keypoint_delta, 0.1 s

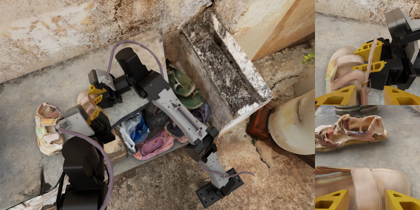R -227 615 261, -92 22 -33, -33 6 94, 32. L -194 538 174, -22 37 90, 91 -25 32, 25. Camera 650, -2 93 36, 100 2 0

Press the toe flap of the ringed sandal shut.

R503502502502501494500505503 L503496505487497498496494499
